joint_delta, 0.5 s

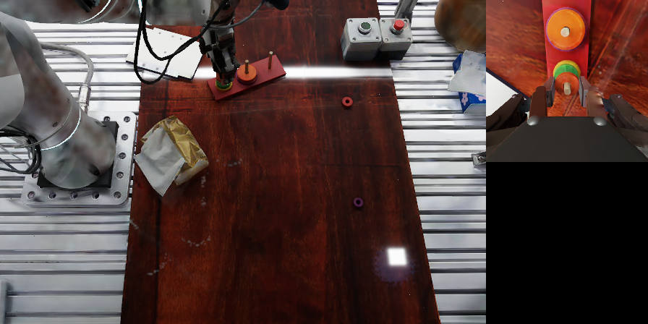R joints -41 -44 65 145 -75 49 64, 309 182 58, 1 0 -100, 40 -92 0, 30. Camera 360 -353 847, -1 38 -93, 100 0 0

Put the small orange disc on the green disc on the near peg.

R501492487505479502510470
